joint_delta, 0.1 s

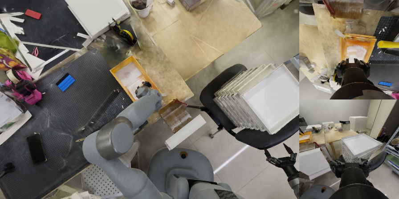R joints -121 73 71 135 20 -32 -37, 296 -342 127, 78 22 -59, 26 -96 -1, 102. L joints 125 52 -42 -100 -10 17 26, 544 384 80, 41 21 -89, -74 65 -19, 27. Camera 298 305 1200, 15 2 -99, 11 -99 0

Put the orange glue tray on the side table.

L424472547446529484505513
